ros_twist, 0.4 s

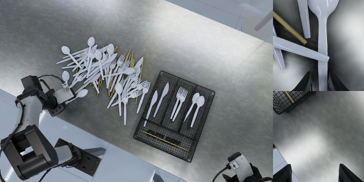R 220 -336 157, 17 30 -94, 84 -54 -2, 58. L 183 390 14, 22 -13 -97, -52 -85 -1, 22. Camera 166 18 1002, 21 10 -97, 43 -90 0

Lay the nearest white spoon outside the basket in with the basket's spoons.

right_twist: {linear: {x: 0.000, y: 0.000, z: 0.000}, angular: {x: 0.00, y: 0.00, z: 0.00}}
right_gripper: {position: 0.059}
left_twist: {linear: {x: -0.002, y: -0.003, z: -0.011}, angular: {x: 0.01, y: -0.01, z: 0.00}}
left_gripper: {position: 0.010}
